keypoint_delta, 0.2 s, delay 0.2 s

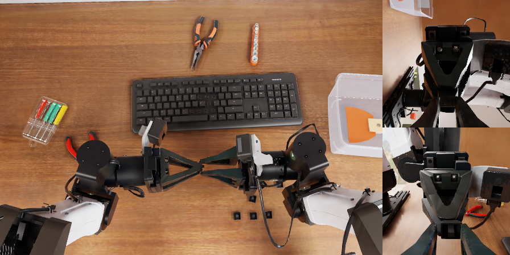R 36 711 194, -100 1 -3, -3 2 100, 21. L 11 710 191, 100 1 4, 1 -100 3, 15. Camera 897, 1 93 36, 100 -1 0

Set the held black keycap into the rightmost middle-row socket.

R500500500500501495500500505 L500500500500504499500496499
